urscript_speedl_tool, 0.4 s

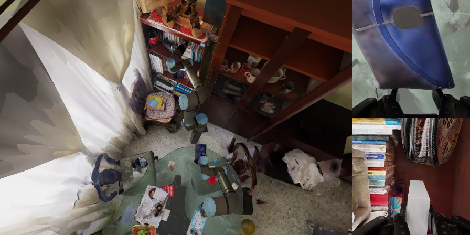R 112 1442 1240, 53 1 85, 1 -100 1, 33. L 239 2037 208, 0 100 0, 93 0 -36, 54. Camera 2058, 0 94 33, 100 0 0

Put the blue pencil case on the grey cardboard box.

speedl(in_tool([-0.001, 0.001, 0.048, 0.00, 0.00, 0.00]), a=5) # right
rq_move(254) # right
speedl(in_tool([0.044, 0.000, 0.000, 0.00, 0.00, 0.00]), a=5) # left
rq_move(97) # left
